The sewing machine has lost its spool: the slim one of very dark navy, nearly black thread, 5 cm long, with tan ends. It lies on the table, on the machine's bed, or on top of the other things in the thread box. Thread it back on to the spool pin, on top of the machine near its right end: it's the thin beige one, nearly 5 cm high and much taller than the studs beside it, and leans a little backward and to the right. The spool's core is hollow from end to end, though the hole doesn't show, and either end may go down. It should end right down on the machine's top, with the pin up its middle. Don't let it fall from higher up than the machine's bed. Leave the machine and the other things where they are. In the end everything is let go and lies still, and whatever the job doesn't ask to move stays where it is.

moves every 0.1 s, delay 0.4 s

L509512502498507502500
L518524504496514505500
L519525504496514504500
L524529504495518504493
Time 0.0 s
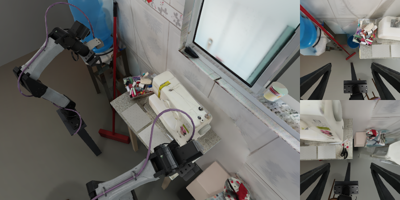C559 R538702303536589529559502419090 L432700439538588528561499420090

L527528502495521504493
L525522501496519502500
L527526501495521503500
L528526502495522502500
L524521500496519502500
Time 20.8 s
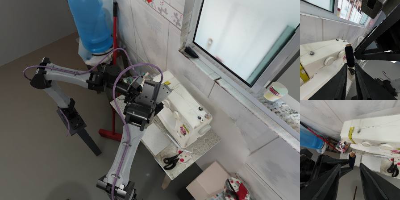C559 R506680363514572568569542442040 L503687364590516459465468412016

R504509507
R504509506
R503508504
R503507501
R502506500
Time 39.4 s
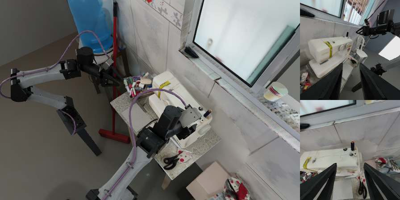C559 R546681338570549552552514416060 L471683386590515458465467412037

hold
hold
hold
hold
hold
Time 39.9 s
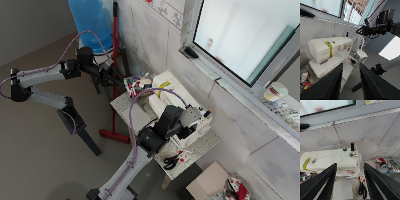C559 R546680338571548552552514416060 L471683386590515458465467412037

hold
hold
hold
hold
hold
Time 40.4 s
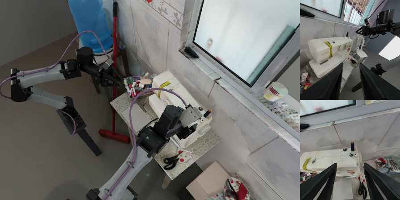C559 R546680338571548552552514416060 L471683386590515458465467412037

hold
hold
hold
hold
hold
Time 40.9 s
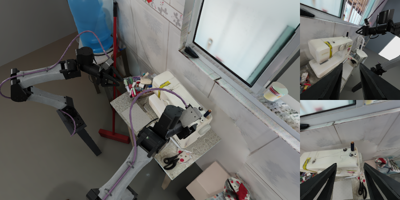C559 R546680338571548552552514416060 L471683386590515458465467412037

done
